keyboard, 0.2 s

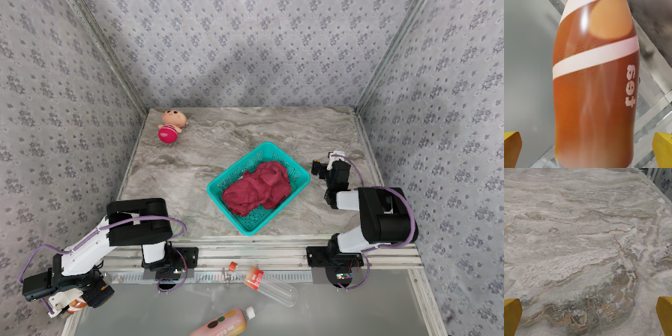R 332 794 486, 17 45 88, 98 -6 -16, 93. L -521 805 20, -27 95 -13, -74 -12 66, 86. Camera 855, 0 86 50, 100 1 0

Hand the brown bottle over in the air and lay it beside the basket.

L> a2 f15 s1 x5
